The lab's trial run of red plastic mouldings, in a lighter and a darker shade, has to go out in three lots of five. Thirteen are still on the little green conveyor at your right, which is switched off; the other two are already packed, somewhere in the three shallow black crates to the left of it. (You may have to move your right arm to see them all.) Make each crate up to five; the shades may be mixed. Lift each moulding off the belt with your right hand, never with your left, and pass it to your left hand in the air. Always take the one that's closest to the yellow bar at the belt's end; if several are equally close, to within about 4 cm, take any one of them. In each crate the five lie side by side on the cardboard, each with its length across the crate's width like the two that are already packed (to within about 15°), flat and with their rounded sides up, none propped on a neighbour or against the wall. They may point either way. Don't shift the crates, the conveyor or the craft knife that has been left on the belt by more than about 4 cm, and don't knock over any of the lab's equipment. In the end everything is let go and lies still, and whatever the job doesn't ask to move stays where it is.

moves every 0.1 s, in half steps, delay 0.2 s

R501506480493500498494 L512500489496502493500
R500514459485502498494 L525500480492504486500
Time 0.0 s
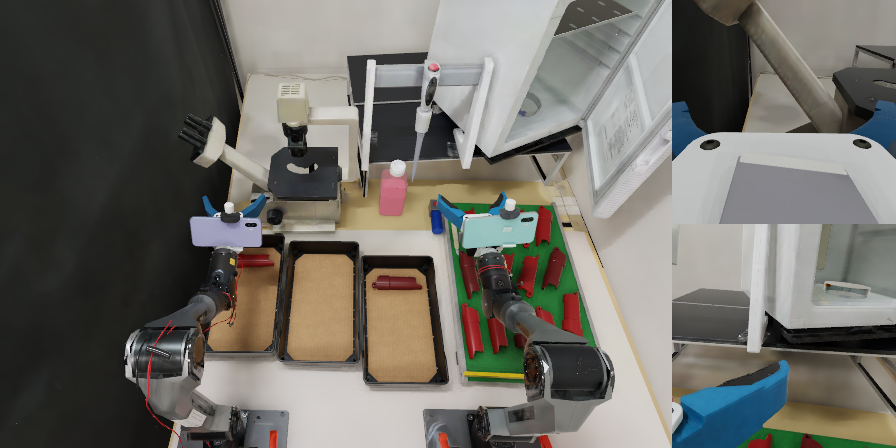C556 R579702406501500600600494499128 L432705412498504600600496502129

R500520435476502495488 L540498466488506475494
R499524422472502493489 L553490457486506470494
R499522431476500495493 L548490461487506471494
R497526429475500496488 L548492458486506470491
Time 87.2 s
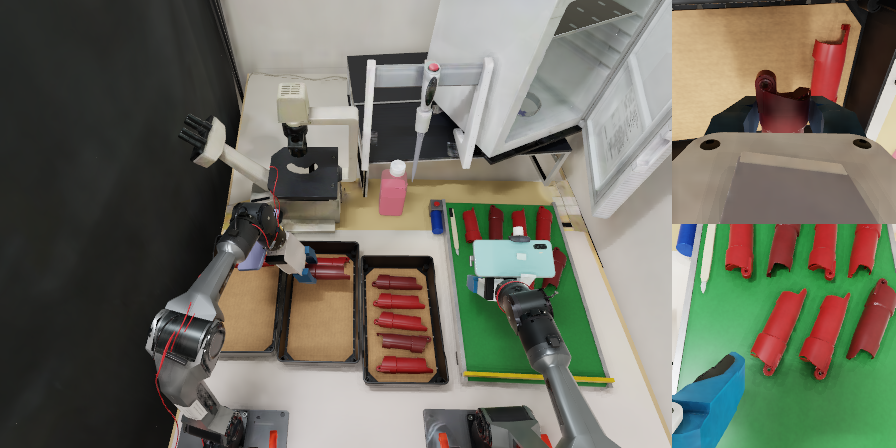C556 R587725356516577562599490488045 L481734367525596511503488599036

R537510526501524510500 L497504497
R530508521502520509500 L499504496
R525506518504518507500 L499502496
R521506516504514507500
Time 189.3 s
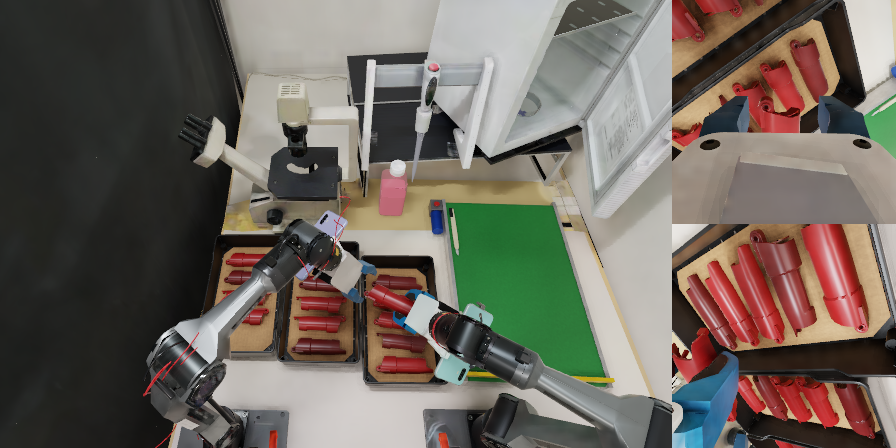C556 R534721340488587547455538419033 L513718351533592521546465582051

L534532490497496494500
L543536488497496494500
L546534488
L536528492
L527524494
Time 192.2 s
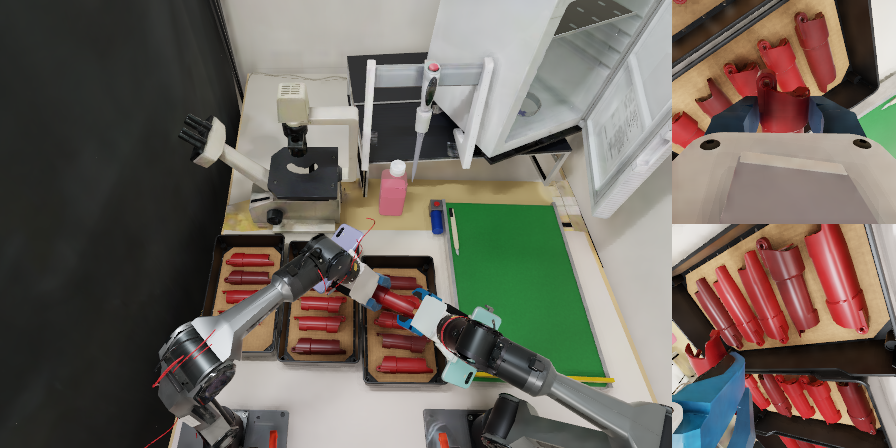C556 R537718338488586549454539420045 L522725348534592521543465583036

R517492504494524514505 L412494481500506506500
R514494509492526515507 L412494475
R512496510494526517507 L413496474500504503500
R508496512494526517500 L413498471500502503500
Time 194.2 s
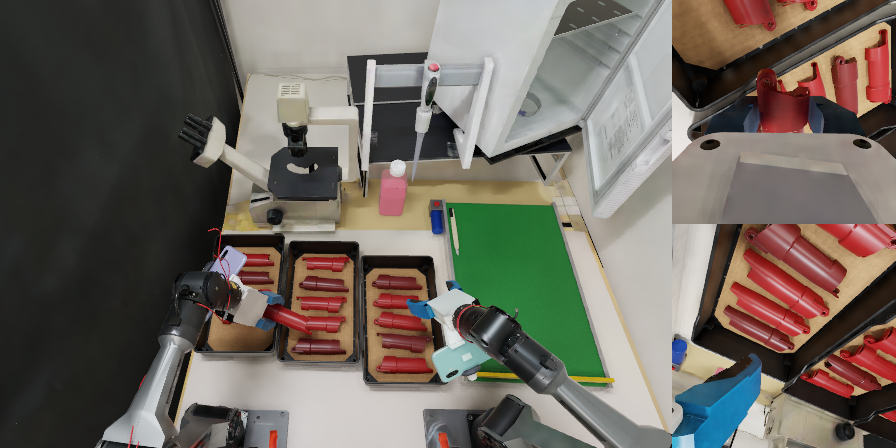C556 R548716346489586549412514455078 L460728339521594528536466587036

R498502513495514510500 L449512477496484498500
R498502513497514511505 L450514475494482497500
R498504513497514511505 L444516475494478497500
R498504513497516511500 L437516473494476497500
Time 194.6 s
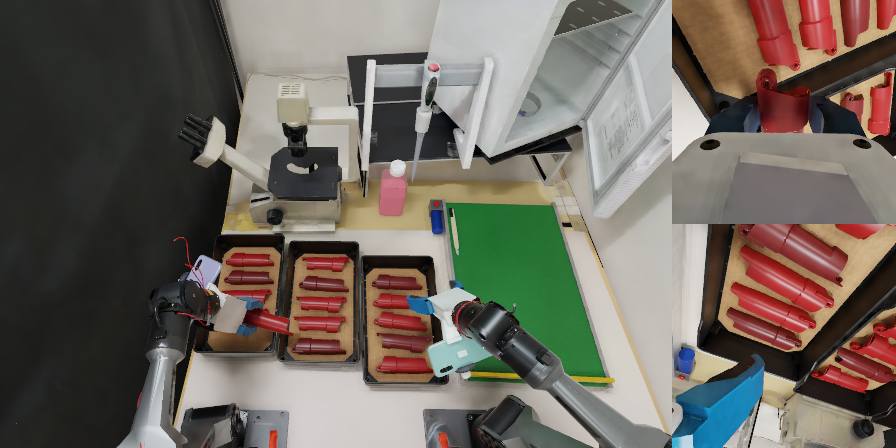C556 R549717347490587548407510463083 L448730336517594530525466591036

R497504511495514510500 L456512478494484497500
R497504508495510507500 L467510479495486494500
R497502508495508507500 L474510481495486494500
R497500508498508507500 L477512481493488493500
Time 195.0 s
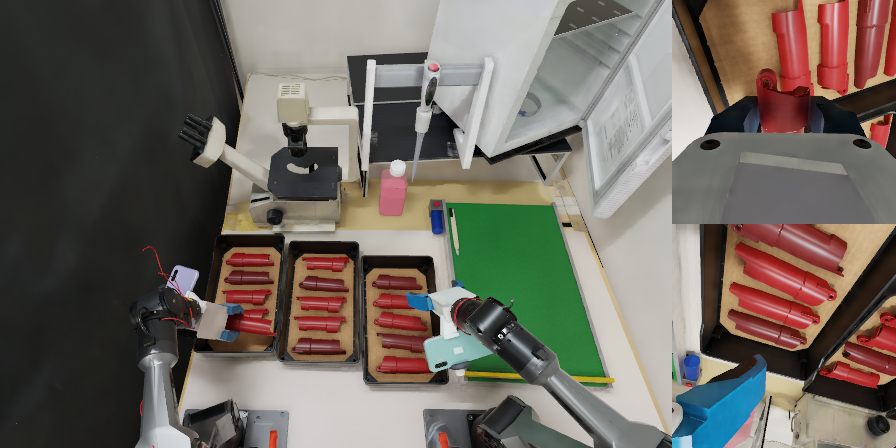C556 R550718349490587548405506470086 L437732334513594530514468594036

R495500507498506507500 L484512482493490493500
R495500507497506506500 L489510485493492493500
R494502505498504504500 L495510486493494493500
R494502505498504504500 L498510486495494491500
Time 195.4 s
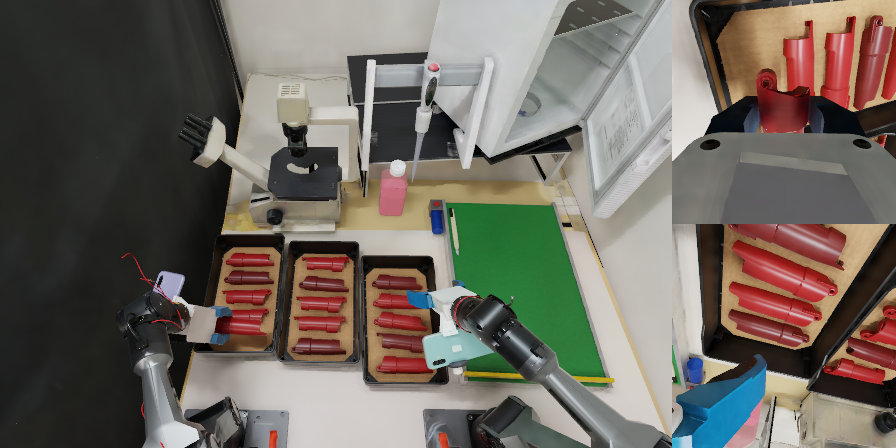C556 R551718350490587547404504473086 L431732333511594531506468595036

R494502505498504504500 L499510487495494491500
R496502504 L499510487495494491500
R496502504498504504500 L502510487493496493500
R496502504 L506508489495498494500
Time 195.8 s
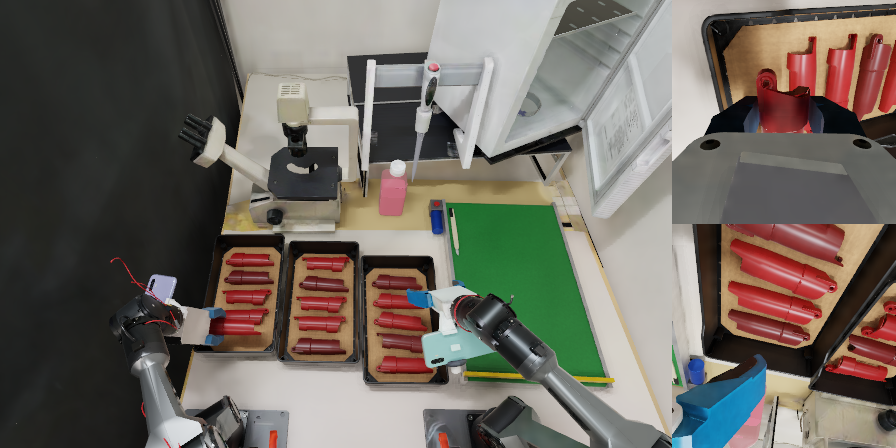C556 R551718350490587547403503475086 L428733332510595531502468595036

R496502504 L512506489496500493500
R497502503 L513506491496500493500
L513506491496500493500
L516506491496500493500
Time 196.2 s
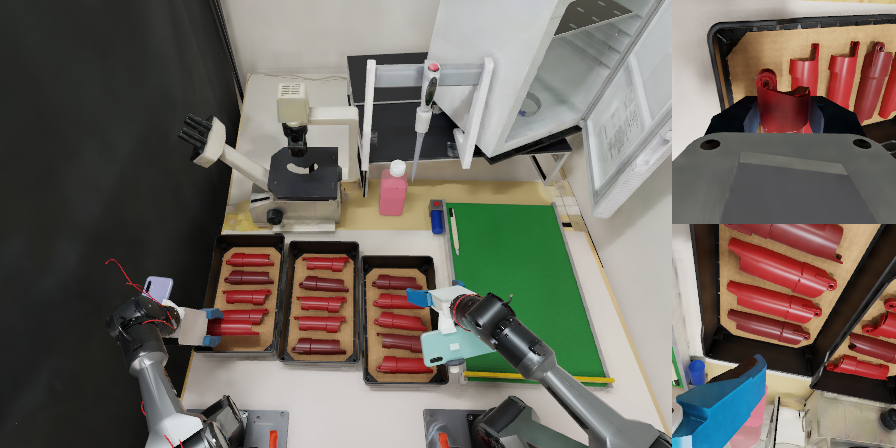C556 R550719350490588547403502476086 L427733332509595531500469595036

L516506491496500493500
L513504493496502496500
L507502496
L504502499
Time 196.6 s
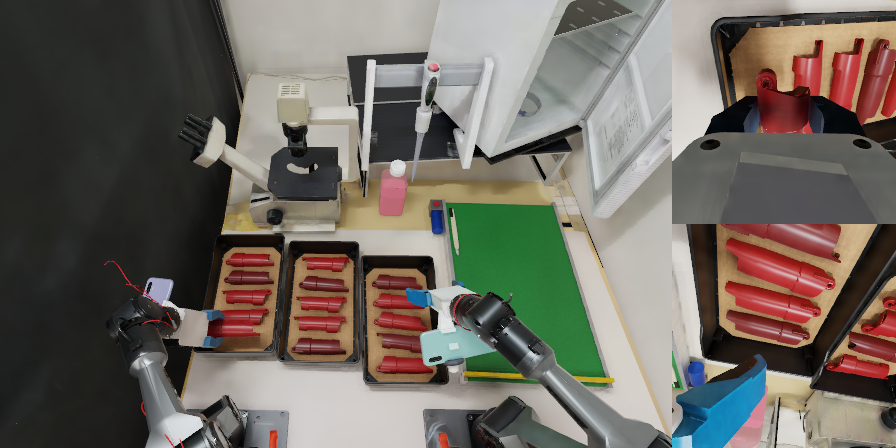C556 R550719350490588547403501477086 L428734331511595530500470595036

hold
hold
L501522501483500499500
L500544503466500499500
L496560504457498501500
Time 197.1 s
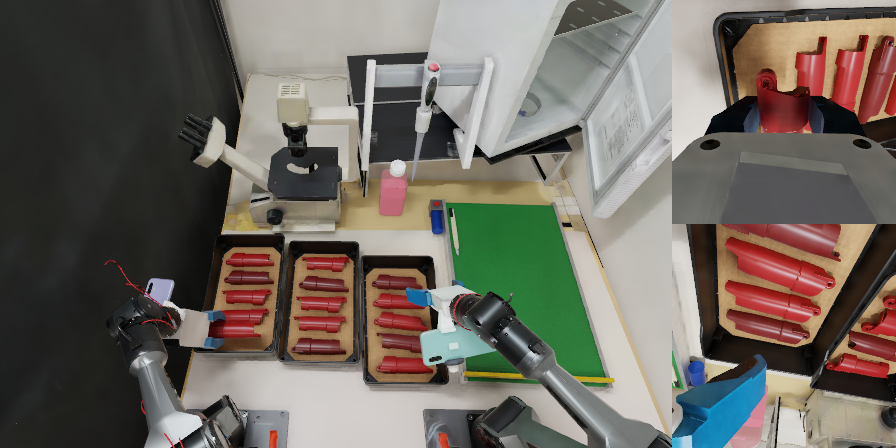C556 R550719351489588547403501477086 L429735331513595528500472596036

L488564505456498505500
L487560509469498507500
L484554515480498508500
L485542516493500507500
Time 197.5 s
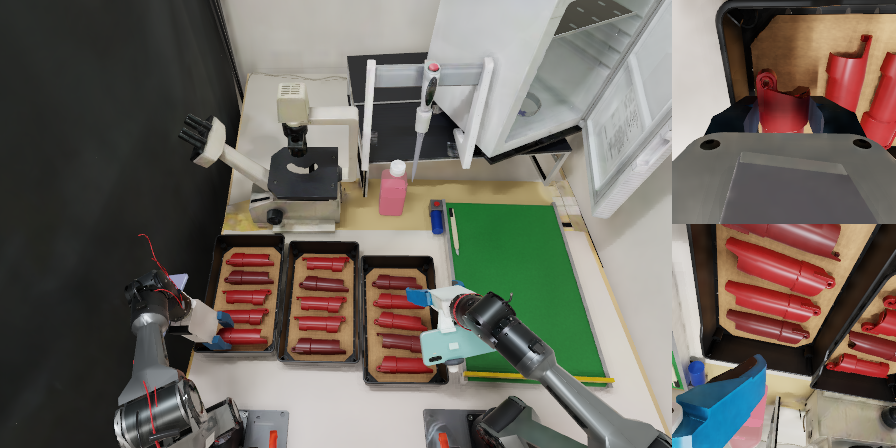C556 R550719351489588547403501477086 L431745329516599503500497600036

L485532516500500506500
L485520514503502506500
L488514508
L490510504
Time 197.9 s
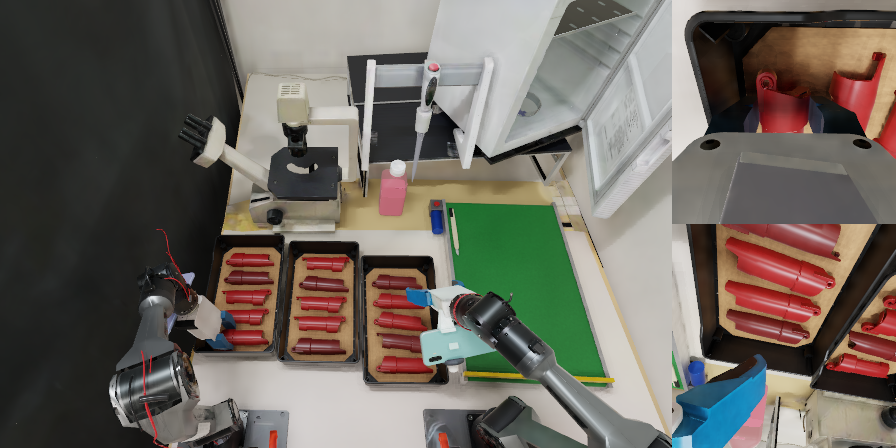C556 R550719351489588547403501477086 L430751331515599497499503600036

L491506502
L491504502501502504514
L491504502501502504509
L491504502
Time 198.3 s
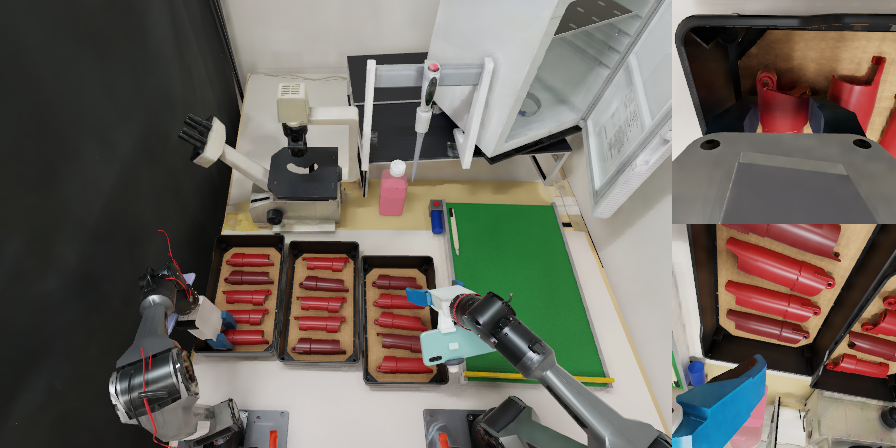C556 R550719351489588547403501477086 L430753331515599497499503600038

L491502502
L494502500
hold
L497488500
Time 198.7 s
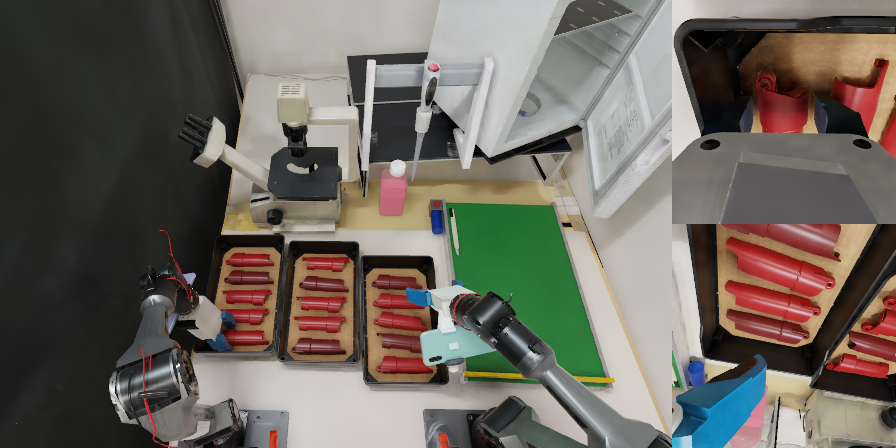C556 R550719351489588547403501477086 L429753331514599497500503600045

L499474499503500500500
L500452497511500500500
L500432494518500499500
L499422493530500497500
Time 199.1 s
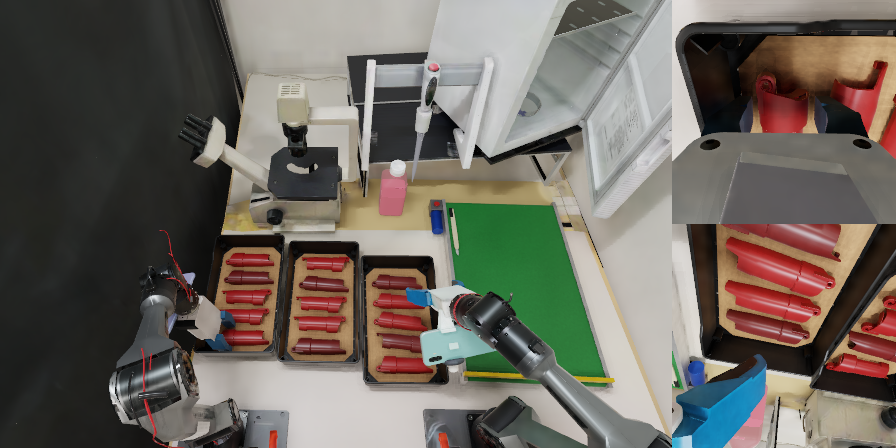C556 R550719351489588547403501477086 L429752331513599498500502600045

L502420493537500496500
L507424507541500497504
L513428518540502499500
L514426544534502499529
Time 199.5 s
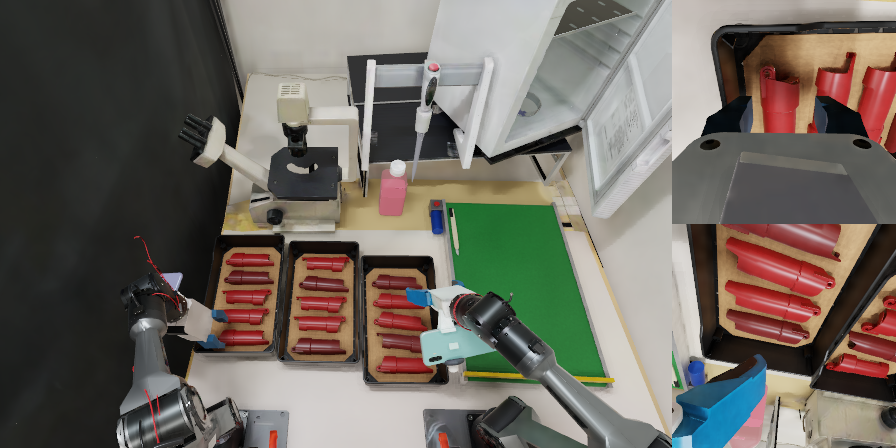C556 R550719351489588547403501477086 L427741331512598514499486599046

L513422567531502498527
L509440554520500498514
L510460532511500498500
L511480512504500496500
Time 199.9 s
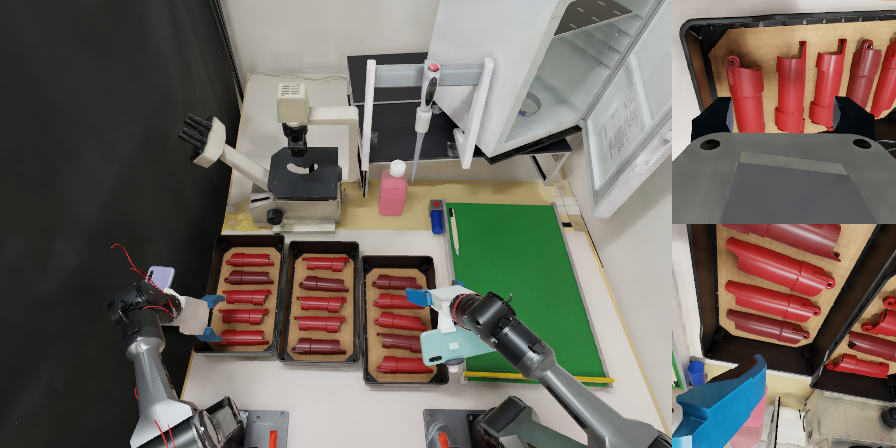C556 R550719351489588547403501477086 L427731338511595531500469595074

L511488506
L510488505
L510488505
L508490503
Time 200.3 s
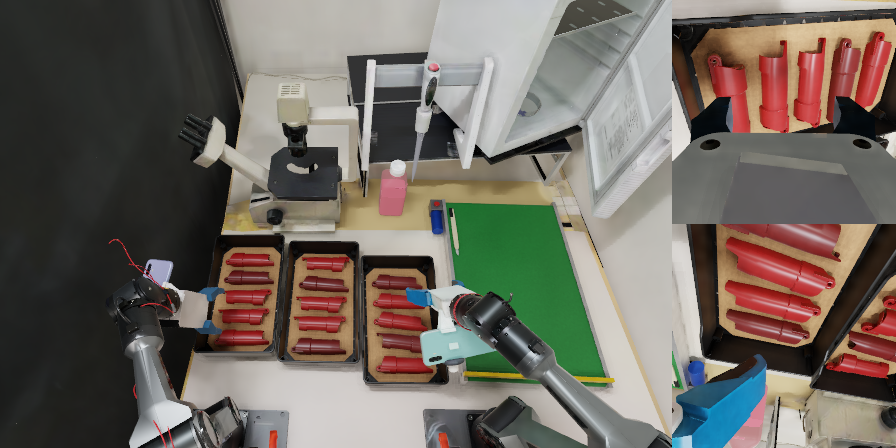C556 R550719351489588547403501477086 L427729340511594533500467594074

L506494503
hold
hold
hold
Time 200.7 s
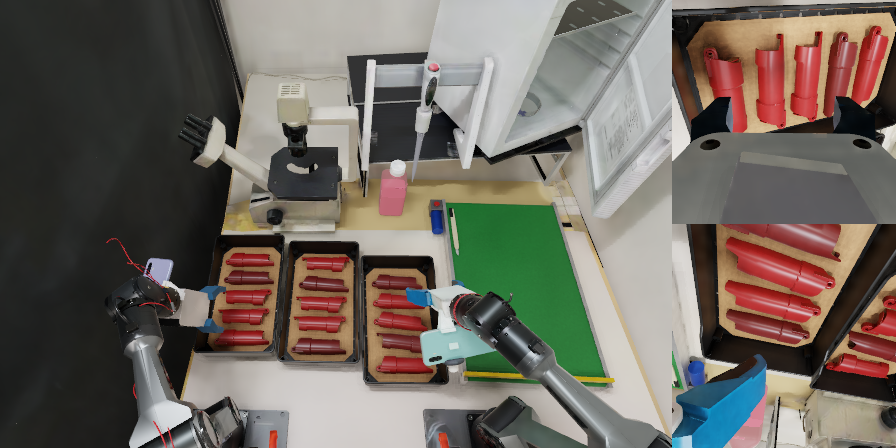C556 R550719351489588547403501477086 L429727340512593534500466594074

hold
hold
hold
hold
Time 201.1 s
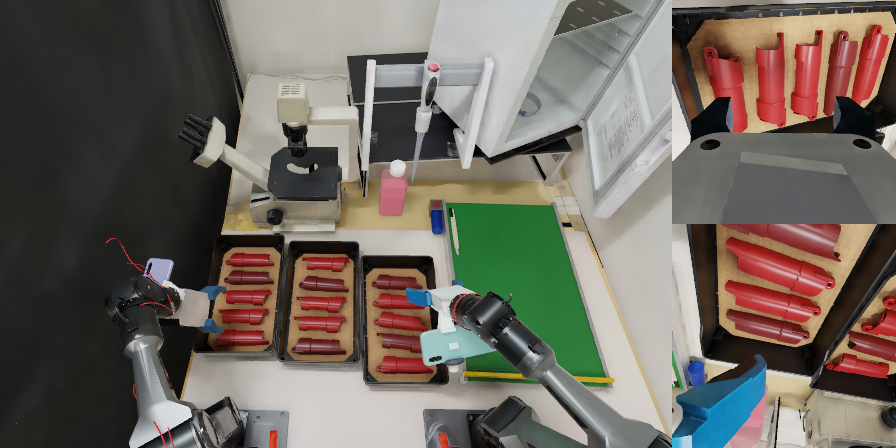C556 R550719351489588547403501477086 L429727340512593534500466594074

hold
hold
hold
hold
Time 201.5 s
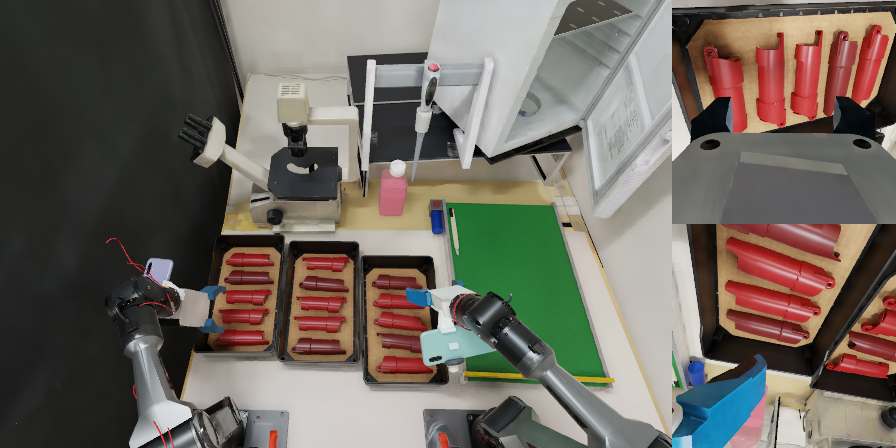C556 R550719351489588547403501477086 L429727340512593534500466594074

hold
hold
hold
hold
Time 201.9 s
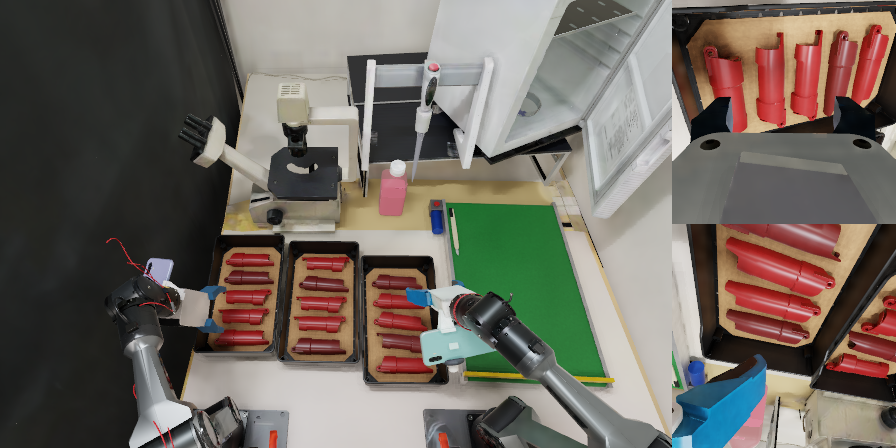C556 R550719351489588547403501477086 L429727340512593534500466594074

done
